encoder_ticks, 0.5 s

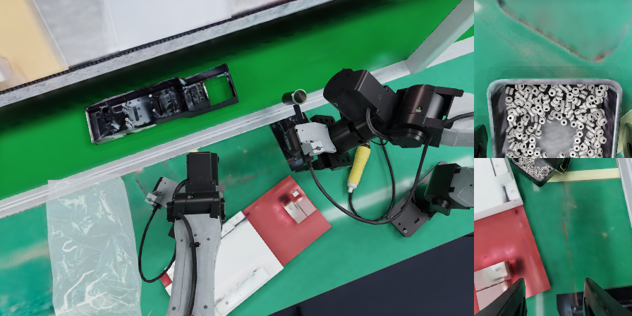R joints 24 73 46 -31 -28 -35, 248 -114 133, 25 62 -75, 92 -39 -2, 41. L joints -37 113 74 -45 -12 -63, 320 110 20, 21 11 -97, 44 -90 -1, 94. Camera 206 82 760, 19 -16 -97, -65 -76 0
2322,2874,2574,1692,1735,1653,41,1623,3334,2885,1541,1909,1334,94

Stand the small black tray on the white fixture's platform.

2322,2874,2574,1692,1735,1653,42,1624,3339,2885,1542,1911,1344,94
